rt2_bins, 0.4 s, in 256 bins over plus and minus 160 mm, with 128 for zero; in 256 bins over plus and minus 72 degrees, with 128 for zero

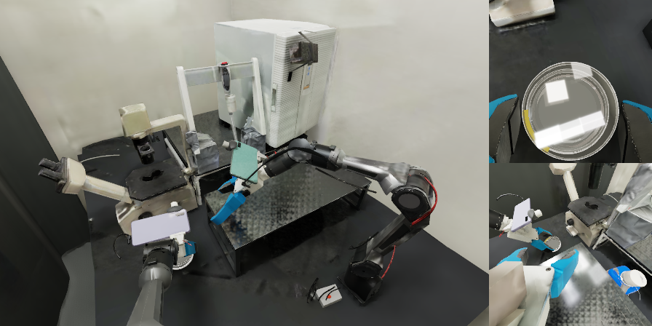R 356 5 210, 46 59 -66, 79 -62 -1, 122. L 389 149 39, 57 -19 -80, -31 -95 1, 96. Camera -154 235 779, 68 -44 -59, -55 -84 0

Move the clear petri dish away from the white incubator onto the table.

0 128 128 128 128 128 128 56 128 128 119 128 128 128 111
